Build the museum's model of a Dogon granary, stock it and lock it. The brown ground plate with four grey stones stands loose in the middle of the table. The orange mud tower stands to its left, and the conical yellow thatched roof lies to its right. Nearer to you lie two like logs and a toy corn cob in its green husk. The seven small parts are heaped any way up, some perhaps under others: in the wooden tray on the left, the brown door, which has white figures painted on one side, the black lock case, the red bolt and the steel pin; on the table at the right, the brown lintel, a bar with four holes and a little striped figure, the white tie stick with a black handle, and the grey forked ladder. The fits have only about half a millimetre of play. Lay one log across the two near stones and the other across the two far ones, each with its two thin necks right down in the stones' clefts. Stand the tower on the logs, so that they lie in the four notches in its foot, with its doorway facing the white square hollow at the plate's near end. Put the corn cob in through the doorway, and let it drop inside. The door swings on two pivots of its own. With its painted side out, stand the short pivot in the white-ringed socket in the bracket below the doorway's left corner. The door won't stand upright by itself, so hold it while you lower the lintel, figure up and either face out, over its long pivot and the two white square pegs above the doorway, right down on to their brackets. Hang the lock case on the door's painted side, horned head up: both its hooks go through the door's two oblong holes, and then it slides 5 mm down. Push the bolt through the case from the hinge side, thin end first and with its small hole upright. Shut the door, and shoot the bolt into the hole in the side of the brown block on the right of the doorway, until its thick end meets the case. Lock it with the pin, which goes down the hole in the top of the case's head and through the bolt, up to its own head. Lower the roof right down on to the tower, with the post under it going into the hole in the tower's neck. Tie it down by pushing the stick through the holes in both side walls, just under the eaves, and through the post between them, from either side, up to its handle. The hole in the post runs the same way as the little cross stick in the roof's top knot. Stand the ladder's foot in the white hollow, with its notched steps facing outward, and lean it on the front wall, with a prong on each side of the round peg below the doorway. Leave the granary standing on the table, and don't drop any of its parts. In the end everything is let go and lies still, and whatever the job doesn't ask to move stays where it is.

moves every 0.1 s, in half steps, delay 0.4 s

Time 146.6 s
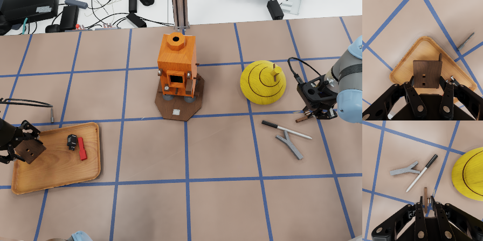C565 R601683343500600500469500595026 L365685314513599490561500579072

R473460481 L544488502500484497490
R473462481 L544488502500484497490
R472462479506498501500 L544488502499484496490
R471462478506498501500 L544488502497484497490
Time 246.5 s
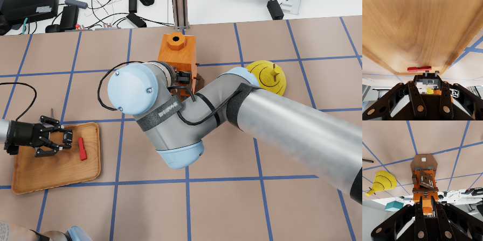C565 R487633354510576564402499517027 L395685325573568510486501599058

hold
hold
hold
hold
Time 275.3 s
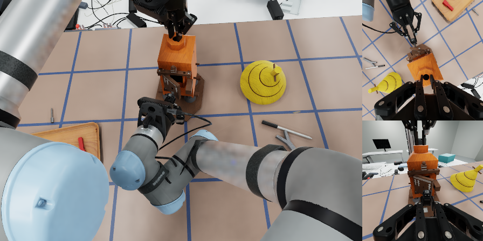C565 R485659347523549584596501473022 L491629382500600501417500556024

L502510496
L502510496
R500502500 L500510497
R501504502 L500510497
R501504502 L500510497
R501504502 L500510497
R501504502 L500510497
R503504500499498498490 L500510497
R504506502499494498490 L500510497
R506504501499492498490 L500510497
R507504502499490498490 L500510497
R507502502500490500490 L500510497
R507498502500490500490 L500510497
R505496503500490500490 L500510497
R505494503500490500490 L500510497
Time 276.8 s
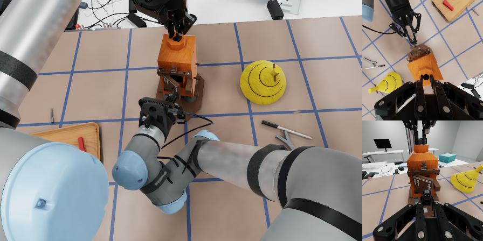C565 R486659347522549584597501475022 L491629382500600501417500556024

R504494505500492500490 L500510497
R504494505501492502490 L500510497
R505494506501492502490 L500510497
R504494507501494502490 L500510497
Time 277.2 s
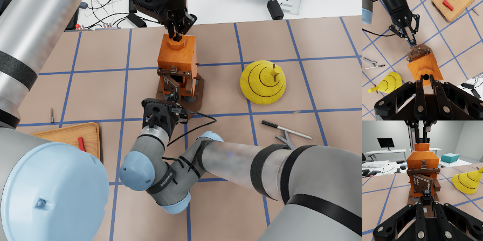C565 R486660347518549585598500479022 L491629382500600501417500556024

R504494507501494502490 L500510497
R504494507 L500510497
R502494506 L500510497
R501494507 L500510497
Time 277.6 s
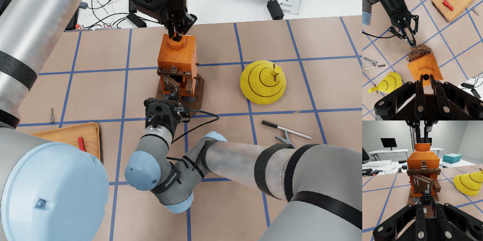C565 R487660348515549586598500482022 L491629382500600501417500556024

R501494507 L500510497
R501494507 L500510497
R501494510 L500510497
R501494510 L500510497
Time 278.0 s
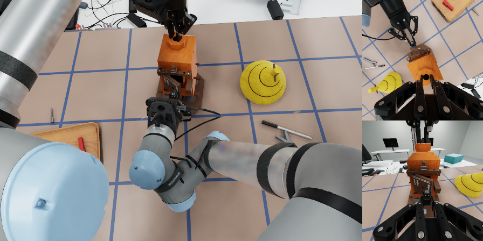C565 R488660349513549586599501484022 L491629382500600501417500556024

R501496510 L500510497
R501496510 L500510497
R499498508 L500510497
R499498508 L500510497
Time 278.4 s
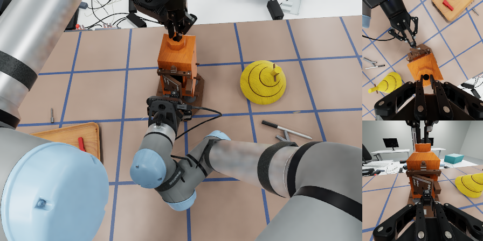C565 R488660349513549586599501484022 L491629382500600501417500556024

R499498508 L500510497
R499498508 L500510497
R501498510 L500510497
R501498510 L500510497
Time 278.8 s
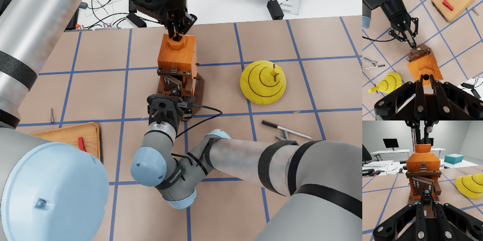C565 R488660351513549586599501484022 L491629382500600501417500556024

R501498510 L500510497
R499498508 L500510497
R499498508 L500510497
R498498510 L500510497
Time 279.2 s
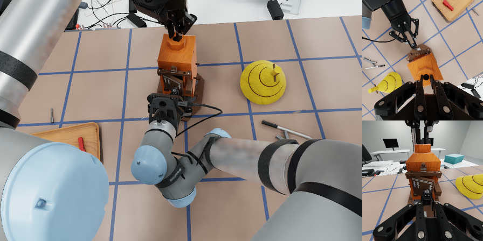C565 R488660351513549586599501484022 L491629382500600501417500556024

R498498510 L500510497
R501498510 L500510497
R501498510 L500510497
R501498510 L500510497
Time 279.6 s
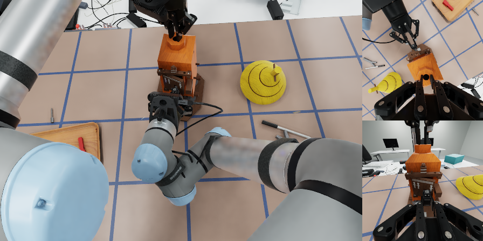C565 R488660352513549586599501484022 L491629382500600501417500556024

R499498508 L500510497
R499498508 L500510497
R499500508 L500510497
R499500508 L500510497
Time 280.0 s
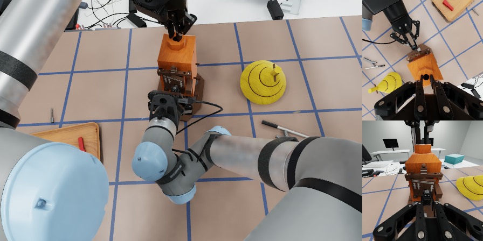C565 R488659353513549586599501484022 L491629382500600501417500556024

R501500510 L500510497
R501498510 L500510497
R501498510 L500510497
R501498510 L500510497
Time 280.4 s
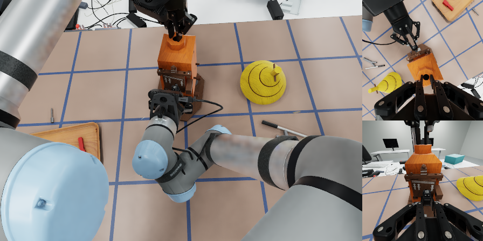C565 R489659354513549586599501484022 L491629382500600501417500556024

R498498507 L500510497
R498498507 L500510497
R498498507 L500510497
R499498508 L500510497
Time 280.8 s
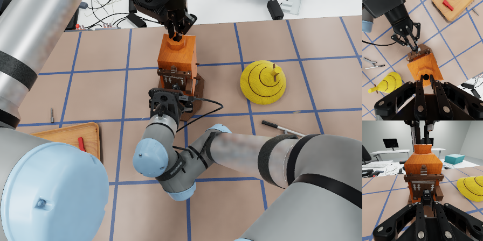C565 R489660355513549586599501484022 L491629382500600501417500556024

R499498508 L500510497
R501498510 L500510497
R501498510 L500510497
R499498508 L500510497
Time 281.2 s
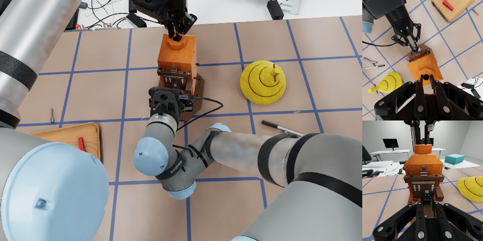C565 R489659356513549586599501484022 L491629382500600501417500556024

R499500508 L500510497
R499500508 L500510497
R499500508 L500510497
R501500510 L500510497
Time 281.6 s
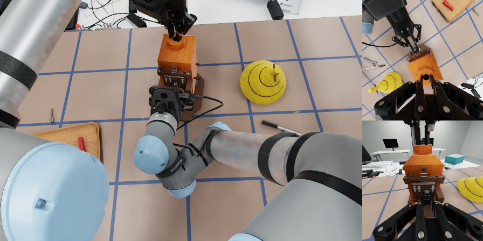C565 R489659357513549586599501484022 L491629382500600501417500556024

R501498510 L500510497
R501498510 L500510497
R501498507 L500510497
R499498506 L500510497
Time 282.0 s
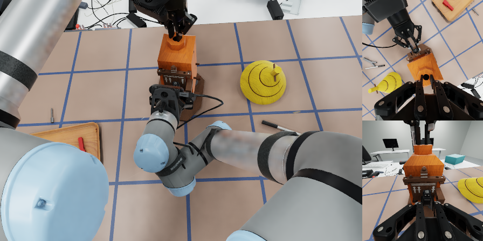C565 R489659358513549586599501484022 L491629382500600501417500556024

R500500503 L500510497
R500500503 L500510497
L500510497
L500510497
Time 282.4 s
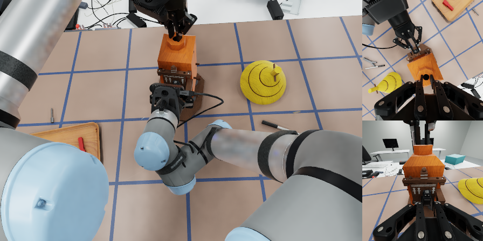C565 R489659359513549586599501484022 L491629382500600501417500556024

L500510497
L500510497
L500510497
L500510497
R500504500 L500510497
R500506500 L500510497
R500506500 L500510497
R500508500 L500510497
R500506500 L500510497
R500506500499500498490 L500510497
R500504500 L500510497
L500510497
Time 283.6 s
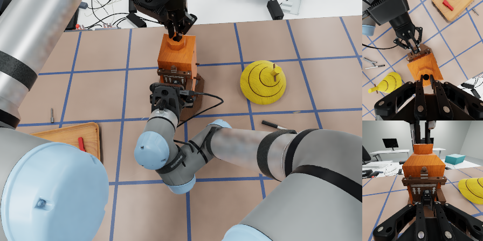C565 R489660360513549586599501484022 L491629382500600501417500556024

L500510497
L500510497
L500510497
L500510497
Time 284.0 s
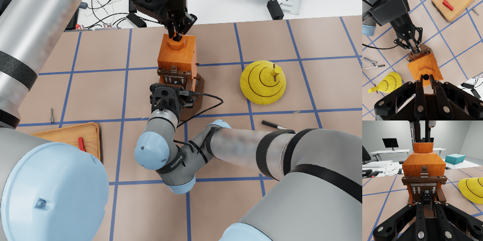C565 R489661360513549586599501484022 L491629382500600501417500556024

L500510497
L500510497
R499502498500500500514 L502510496
R499502498500500500512 L502510496
R499502498500500500512 L500510497
R500502500500500500512 L500510497
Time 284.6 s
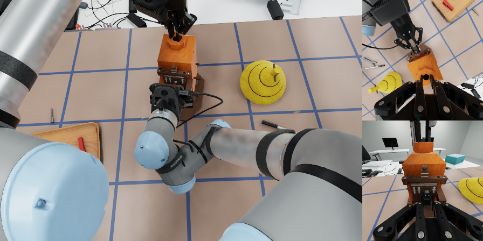C565 R489661360513549586599500484022 L491629382500600501417500556024

R500500500500500500506 L500510497
L500510497
L500510497
L502510496
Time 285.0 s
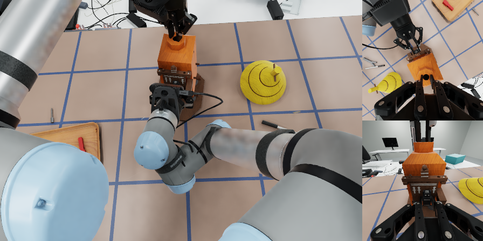C565 R489661360513549586599500484032 L491629382500600501417500556024

L502510496
L500510497
L500510497
L500510497
L500510497
L500510497
L500510497
L502510496
L502510496
L500510497
L500510497
L500510497
R498494488 L499498496497502500500
R498488478 L498488494497504500500
R496484467 L496478493497506500500
R495482460 L495468494498508501500
R495480460 L493464495498508501500
R495476460496496495500 L487474490500514500500
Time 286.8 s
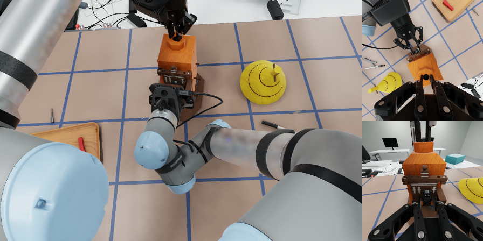C565 R489661359513549586599500484035 L491629382500600501417500556024

R495472463495494491500 L479488484500522500500
R496470464493490485500 L471500478500528500500
R496468467492490484500 L468508474500530500500
R497472474492488481500 L467516473500532500500
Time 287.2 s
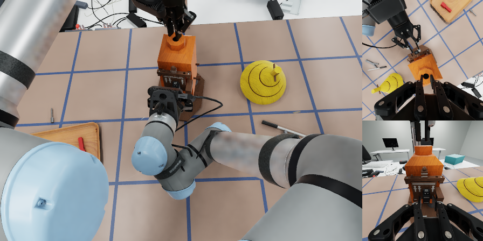C565 R488658355513549586599500484035 L491626381500600500419500558024

R499474480490486479500 L466518471499532498500
R500478487489484478500 L466520471499532498500
R501480492488484476500 L464522470499532498500
R501484494489486481500 L470518473500528500500
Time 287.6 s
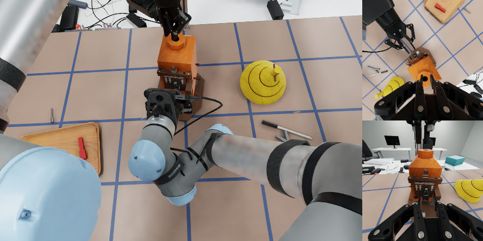C565 R488655351513551585599495488035 L488625379500600500425500566024

R503486497489486481500 L470520473500526500500
R503486500489486481500 L470520473500526500500
R503486500490486479500 L467522473500526500500
R501486502490484479500 L466522471498528501500
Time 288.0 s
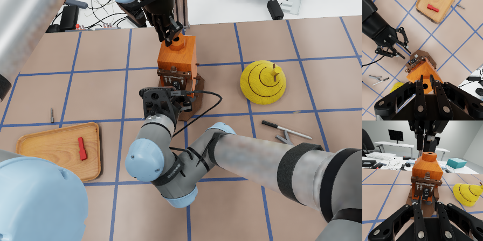C565 R488651349512553584599486494035 L484627376500600500434501575024

R501486502490484479500 L467522473498526501500
R503486503490484482500 L467522473498526501528
R503486503490486482500 L467522473500526500528
R503486503490486482500 L464524473500526500528
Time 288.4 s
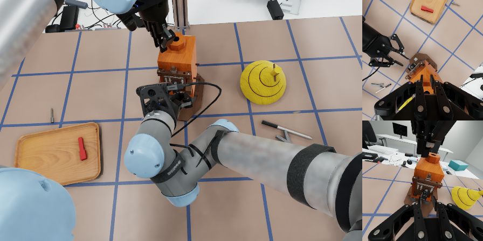C565 R488650349512556582598478501035 L480630373500600500443501582024

R503488503490486482500 L464524473500528500528
R501488502489484481500 L464524470499528498516
R501490502492488484500 L472520476499522498500
R501490502492488484490 L472520476499522498500
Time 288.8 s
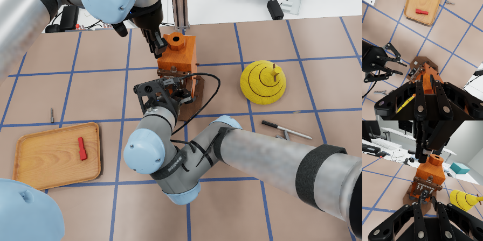C565 R488648349511558581595471508035 L476632370500600499452501588031

R501490502493488485490 L472520476500520500500
R501490502492486484490 L470522473500522500500
R501490502492486484490 L467524473500524500500
R503488503492486484500 L466524471500524500500
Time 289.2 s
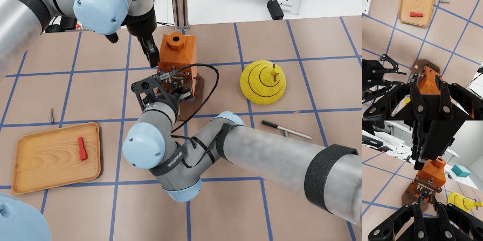C565 R488646349511560579592464515035 L472635367500600499462501593053

R503490503493488485500 L468522474500522500500
R503490503493486485500 L468522474500522500500
R501490502493486485500 L468522474500522500500
R501490502492486484500 L467524473500522500500
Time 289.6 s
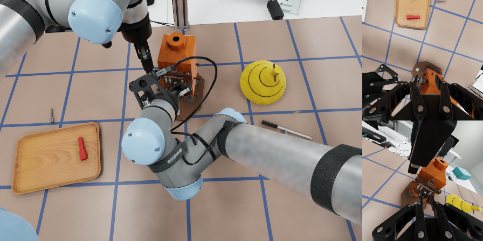C565 R488645350511562578589459521025 L469637364500600499470501596053

R501490502492486484500 L467524473500524500500
R501490502490486485500 L467524470500524500500
R503490503490486485500 L468524472500522500500
R503490503490486485500 L468524472499522498500
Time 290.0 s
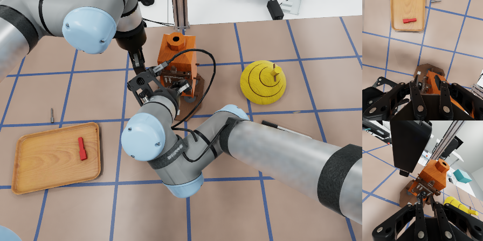C565 R488644350510564576585454527025 L465640361500600499479501598053

R503490503490486485500 L468524472497522500500
R501490504493486485500 L467524473497522500500
R500490503493486485500 L467524473500524500500
R500490503493486485500 L466526471500524500500
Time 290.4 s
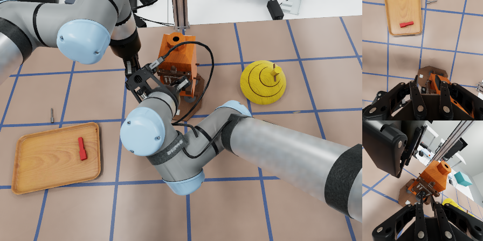C565 R489643350510566574580450534025 L461643358500600499489501599053

R501492502491486486500 L467526470500524500500
R503492503490484485500 L467526470500524500500
R503492503490484485500 L467526470500522500500
R503490503490484485500 L466526471500522500500
